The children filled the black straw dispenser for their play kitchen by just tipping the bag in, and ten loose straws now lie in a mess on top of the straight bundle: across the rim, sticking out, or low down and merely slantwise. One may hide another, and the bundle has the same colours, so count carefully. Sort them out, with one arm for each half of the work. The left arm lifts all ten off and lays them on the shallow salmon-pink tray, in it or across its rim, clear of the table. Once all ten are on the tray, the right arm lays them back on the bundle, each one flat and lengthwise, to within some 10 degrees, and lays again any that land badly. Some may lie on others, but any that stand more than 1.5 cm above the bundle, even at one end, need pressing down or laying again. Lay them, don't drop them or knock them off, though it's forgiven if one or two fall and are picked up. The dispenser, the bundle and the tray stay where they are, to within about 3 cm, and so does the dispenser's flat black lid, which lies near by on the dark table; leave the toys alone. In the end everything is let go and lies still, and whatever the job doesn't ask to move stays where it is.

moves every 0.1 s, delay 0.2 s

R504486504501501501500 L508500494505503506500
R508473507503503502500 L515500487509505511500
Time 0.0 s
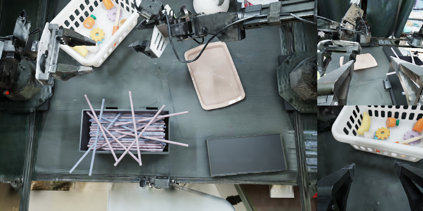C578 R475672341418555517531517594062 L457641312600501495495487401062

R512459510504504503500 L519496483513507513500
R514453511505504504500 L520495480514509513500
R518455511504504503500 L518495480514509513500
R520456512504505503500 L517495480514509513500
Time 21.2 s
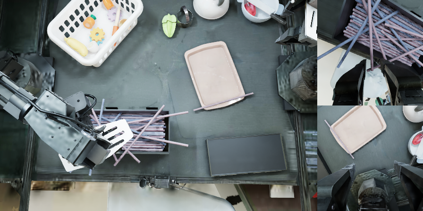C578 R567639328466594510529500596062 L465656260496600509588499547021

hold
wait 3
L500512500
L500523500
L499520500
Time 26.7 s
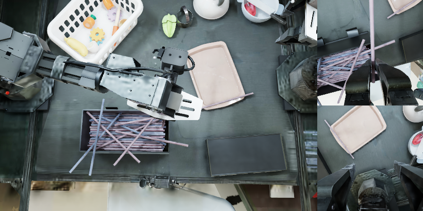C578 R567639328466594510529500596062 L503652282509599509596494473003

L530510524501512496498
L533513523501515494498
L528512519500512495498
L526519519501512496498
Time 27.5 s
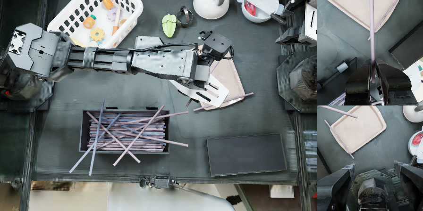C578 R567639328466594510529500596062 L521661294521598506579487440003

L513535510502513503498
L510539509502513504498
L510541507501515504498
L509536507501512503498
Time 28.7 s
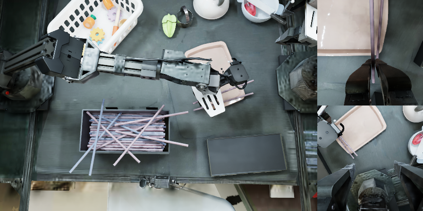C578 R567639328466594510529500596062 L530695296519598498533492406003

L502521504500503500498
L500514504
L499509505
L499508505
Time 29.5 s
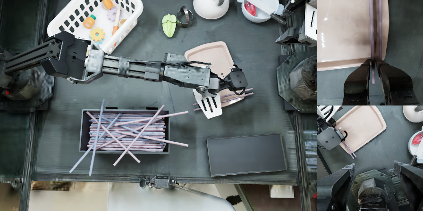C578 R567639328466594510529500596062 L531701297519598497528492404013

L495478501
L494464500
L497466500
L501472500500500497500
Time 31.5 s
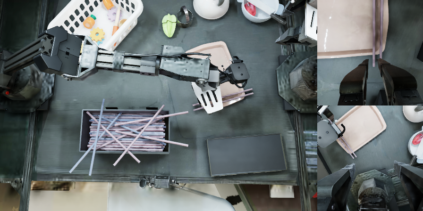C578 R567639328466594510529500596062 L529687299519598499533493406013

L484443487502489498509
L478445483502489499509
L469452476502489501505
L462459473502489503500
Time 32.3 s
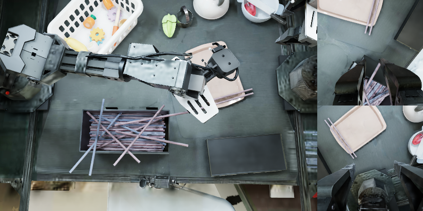C578 R567639328466594510529500596062 L513654286520598508558494419021

L464507477503493503500
L463510476502493503500
L463513477502493503500
L464515477503493503500
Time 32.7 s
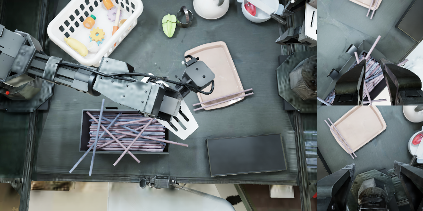C578 R567639328466594510529500596062 L501652278519598511566495425021

L466517479503493503500
L476515486503496503500
L481515490503496503500
L482515491503496503500
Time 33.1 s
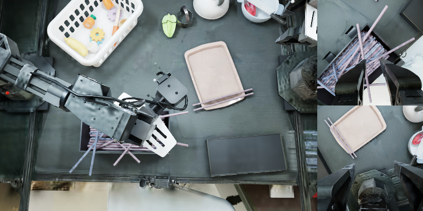C578 R567639328466594510529500596062 L490653269519597513572495431021

L482516492503496503500
L484515491503498503500
L487515493503498503500
L489514495503498503500
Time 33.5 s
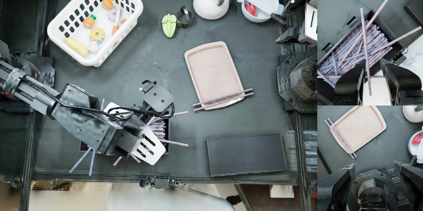C578 R567639328466594510529500596062 L485654266518597515575496434021

L490514496503498503500
L490514497503498503500
L491514498503498503500
L491513497502499503500
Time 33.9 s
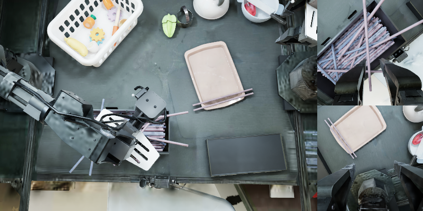C578 R567639328466594510529500596062 L482655264518597515577496436021

L493513499502499503500
L495513500503499503500
L496513500503500503500
L497512501503500503500
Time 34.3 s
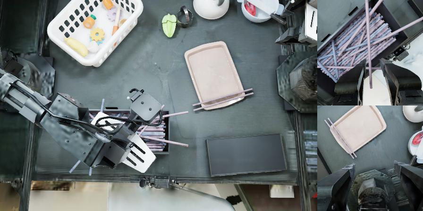C578 R567639328466594510529500596062 L481655263518597516578496437021

L497512501503500503500
L497512502503500503500
L498511501502500503500
L499510500502500503500
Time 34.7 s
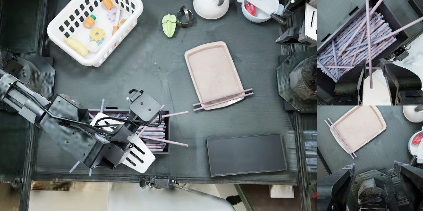C578 R567639328466594510529500596062 L480656263517597516578497437021

L500508500
L500506500
L500502500
hold
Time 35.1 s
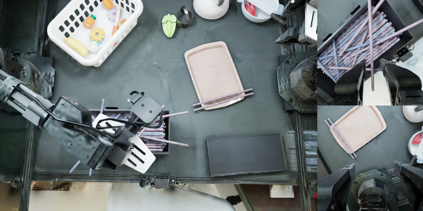C578 R567639328466594510529500596062 L480658263515597518578499437021

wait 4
L500512500
L500522500
L500519500
L499515501
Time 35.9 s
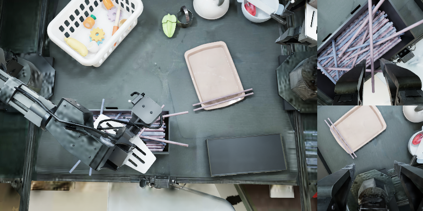C578 R567639328466594510529500596062 L480662263515597518578500437021

L499513501
L500509500
L500504501
L500501501
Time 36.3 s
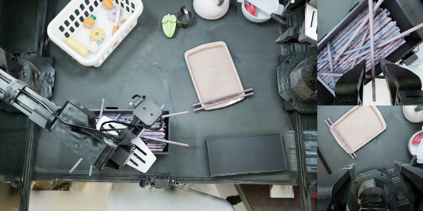C578 R567639328466594510529500596062 L480666263515597518578500437021

L499500501
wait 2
L500499500500500500479
L500500500500500500479
L500494501500500500492
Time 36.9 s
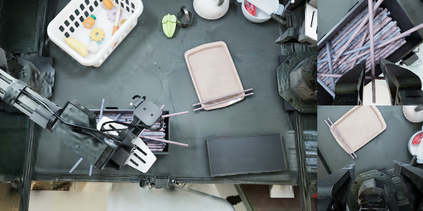C578 R567639328466594510529500596062 L480666263515597518578500437009

L500487500
L500479499
L501473498
L501479498
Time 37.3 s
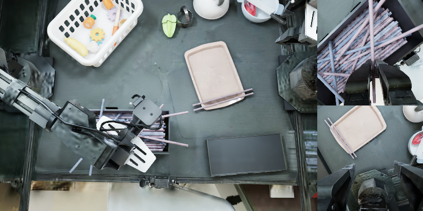C578 R567639328466594510529500596062 L479664264514597519578501438004

L502487499
L502492499
L502493499
L502493498
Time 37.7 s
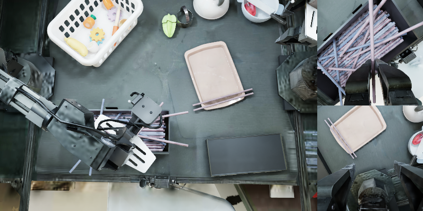C578 R567639328466594510529500596062 L479660264514597519578501438004

L502494499
L501495499
L501496500
L500498500
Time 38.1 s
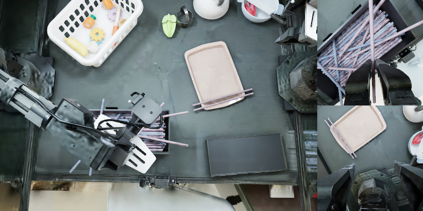C578 R567639328466594510529500596062 L480659263514597518578500437004

L500498500
L500498500
L500498500
L500498500
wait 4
L512498508499504499498
L524497518499509498498
L522499516499506498498
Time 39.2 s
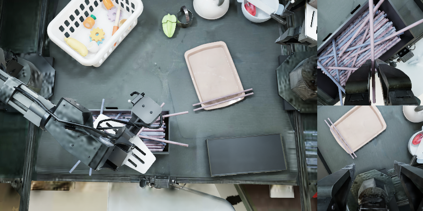C578 R567639328466594510529500596062 L480658263515597517576500435004

L525501520499504499498
L528502521499506499498
L534504525499506499498
L536507529499505500498
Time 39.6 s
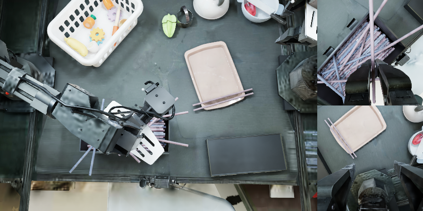C578 R567639328466594510529500596062 L488655269520597513569496428004

L536508528499506500498
L535508528499507500498
L525509519500504500498
L524511520500504500498
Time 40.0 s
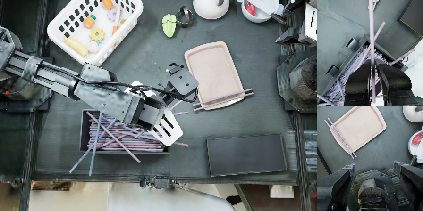C578 R567639328466594510529500596062 L500655279523597510562493422004

L528512522499506500498
L533513527499506500498
L525511523499503500498
L523515521499503500498
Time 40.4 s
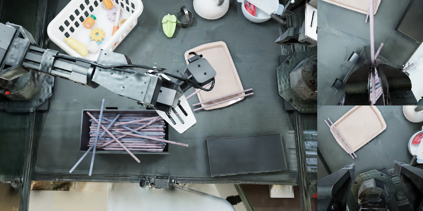C578 R567639328466594510529500596062 L509656286525597508555492417004

L527519521499506500498
L531522524499507500498
L523517521499504500498
L521522519499504500498
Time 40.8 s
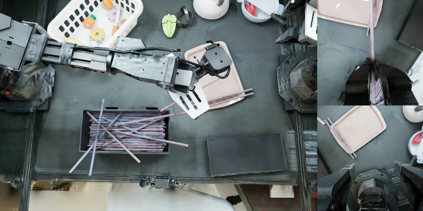C578 R567639328466594510529500596062 L517659293527596505549491413004

L523528516498506499498
L526534518498506500498
L519525515499503500498
L517528513499504499498
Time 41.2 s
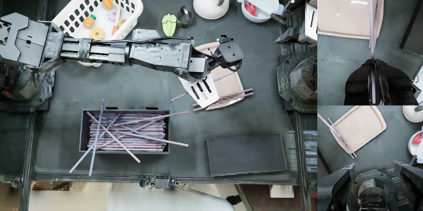C578 R567639328466594510529500596062 L524666299528596501542489410004

L519533509498506499498
L521541510498507499498
L514532509498504500498
L513532508499503499498
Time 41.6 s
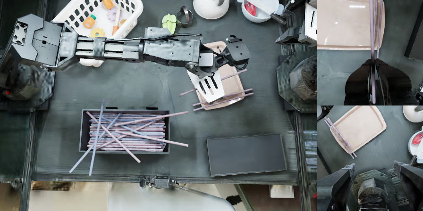C578 R567639328466594510529500596062 L530675302529596498535488407004

L515537505499504499498
L516544504498506500498
L515547504498503501498
L515545505
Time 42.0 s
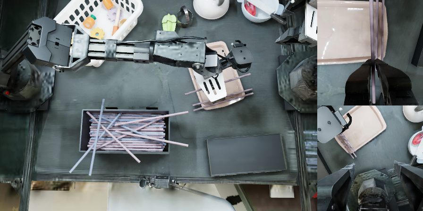C578 R567639328466594510529500596062 L534686304530595495528487405004

L511532504
L509525502
L508521502
L505519502
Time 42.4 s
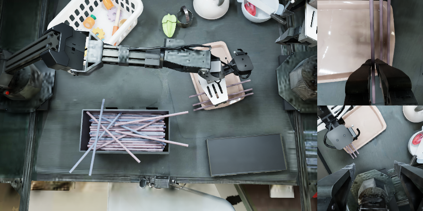C578 R567639328466594510529500596062 L538697304530595495528486405004

L503512501
L502507501
L501505501
L502504502500500500514
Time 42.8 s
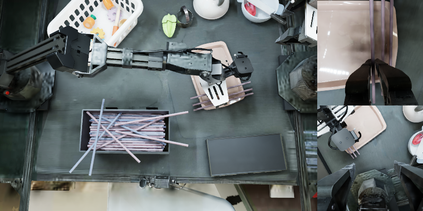C578 R567639328466594510529500596062 L539700304530595495528486405004

L502504502500500500510
L499500503500500500506
L497492503
L492479503
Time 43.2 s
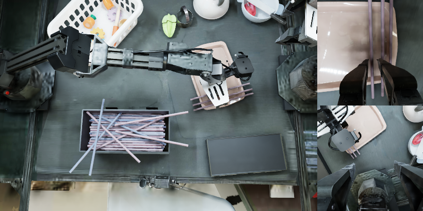C578 R567639328466594510529500596062 L539700304530595495527486405013

L490463504
L493466503
L496478502
L497489503
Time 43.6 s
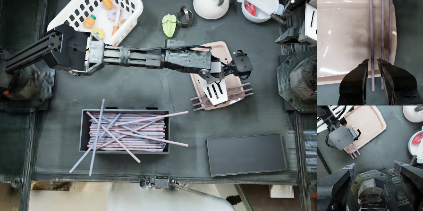C578 R567639328466594510529500596062 L537694304529595495527486405013

L498491502
L499491502
L500490502
L500493502
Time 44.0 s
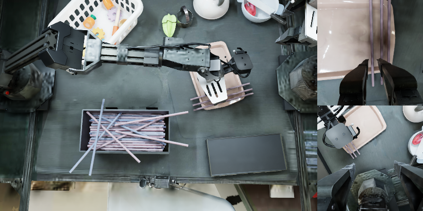C578 R567639328466594510529500596062 L537694305529595495527486405013

L499496501
L499498499
hold
hold
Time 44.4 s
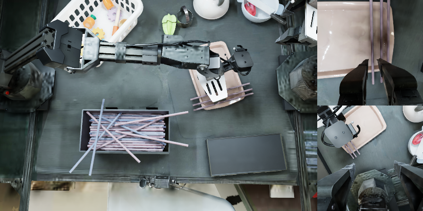C578 R567639328466594510529500596062 L536692305530595495528486405013

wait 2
L494486496501501500500
L487473493502502500500
L477460487503503500500
L469454480503503499500
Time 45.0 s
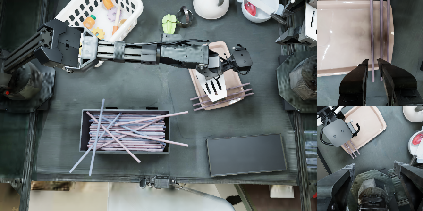C578 R567639328466594510529500596062 L535688306530595495527487405013

L460456473504504500500
L455460472504504500500
L458471474503503501500
L462480478503502501500
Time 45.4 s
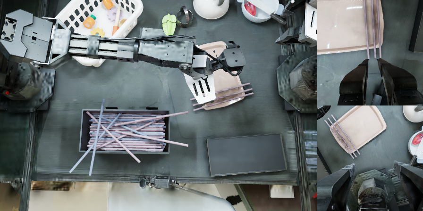C578 R567639328466594510529500596062 L522671299531595498523490403013

L465486481503501501500
L476494487
L476496485502501501500
L472497484502501502500
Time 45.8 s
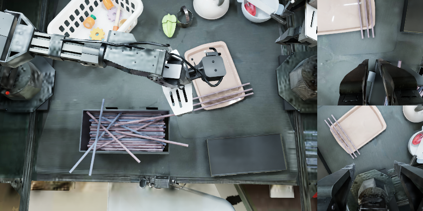C578 R567639328466594510529500596062 L510662292532595500520493402013

L466495481502502501500
L475498483502502501500
L475502483502502501500
L471505484503501502500
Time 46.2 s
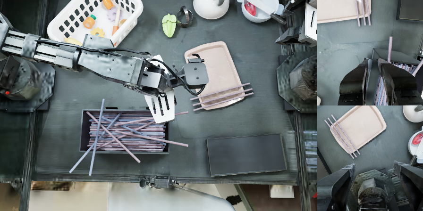C578 R567639328466594510529500596062 L500658287532595500519494402013

L468504482503501502500
L475506483503502502500
L480510486502502502500
L482515490502501503500
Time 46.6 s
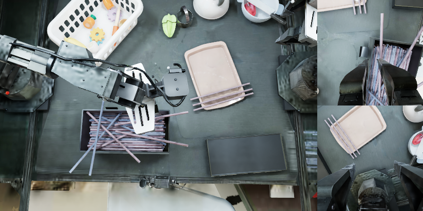C578 R567639328466594510529500596062 L490657282533595502517496401013

L485516491502500502500
L487516490
L489515491502501502500
L491514493502501502500
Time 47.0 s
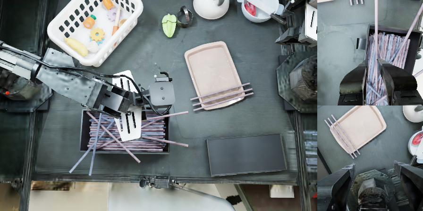C578 R567639328466594510529500596062 L484658279532595502516497401013

L493513494502500502500
L493513494502500502500
L493513494502500502500
L493513494502501502500
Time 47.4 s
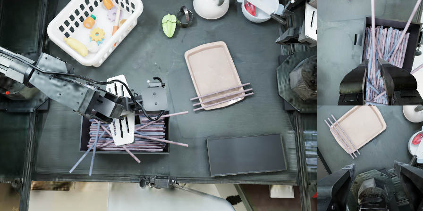C578 R567639328466594510529500596062 L481660278532595503516497401013

L496512495502500502500
L498511496
L500511498502500503500
L500510497
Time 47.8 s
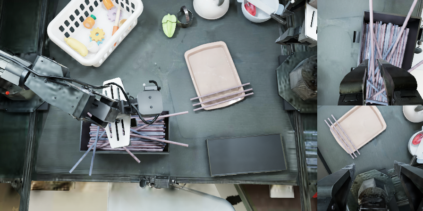C578 R567639328466594510529500596062 L480660277533595503515498401013

L500510498
L501510497
L501510498
L501508498
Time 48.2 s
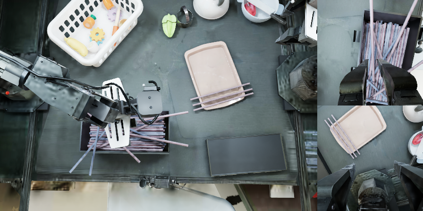C578 R567639328466594510529500596062 L479661277532595504515499401013

L501504499
hold
hold
hold
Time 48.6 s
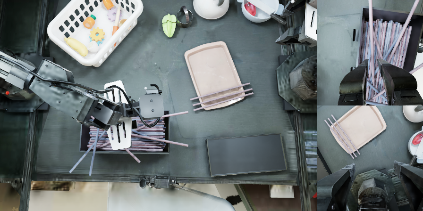C578 R567639328466594510529500596062 L479663277530595505515500401013

L502511500
L501522499
L500522501
L497519501
L497516502
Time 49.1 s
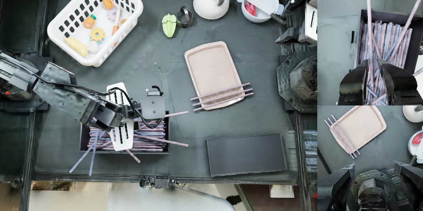C578 R567639328466594510529500596062 L481667276531595504515499401013

L497512501
L497507501
L497504501
L497503502
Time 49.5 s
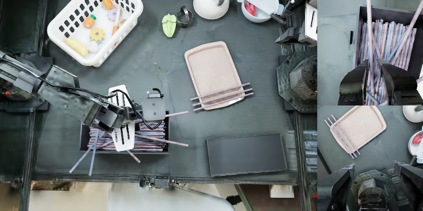C578 R567639328466594510529500596062 L481670276531595504515499401013

L497503502
L497503502
L497503501500500500487
L497502502500500500487
L497496502
L497490502
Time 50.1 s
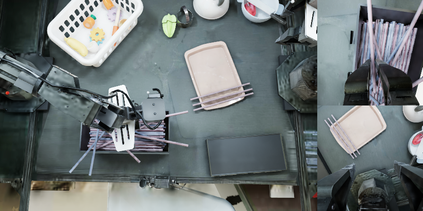C578 R567639328466594510529500596062 L481670276531595504515499401005

L498480501
L500472499
L502476498
L502483497
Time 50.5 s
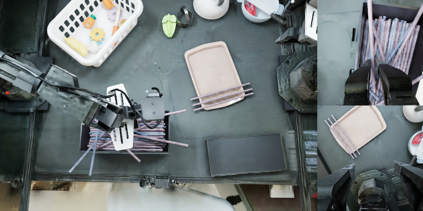C578 R567639328466594510529500596062 L479667277529596506516501401005

L502488498
L502490498
L502490498
L502489498
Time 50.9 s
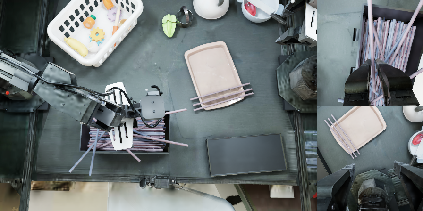C578 R567639328466594510529500596062 L479666277529596506516501401005

L502491499
L501496499
hold
hold
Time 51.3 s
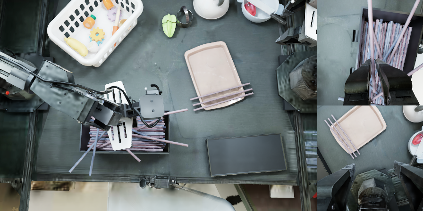C578 R567639328466594510529500596062 L480663276531595504515500401005

hold
L509491506499499501497
L517484512498498502497
L526491522498496503497
L532504528498495504497
L532510526498496504497
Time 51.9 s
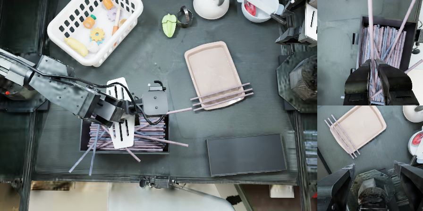C578 R567639328466594510529500596062 L484657278531595502515497401005

L533514525498496504497
L533518525499497504497
L534519525499497504497
L533521525498496504497
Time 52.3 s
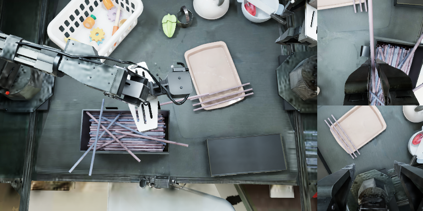C578 R567639328466594510529500596062 L496660287528596501518495402005

L532524524497496503497
L531524524498497503497
L531526523498497503497
L530528523498497504497
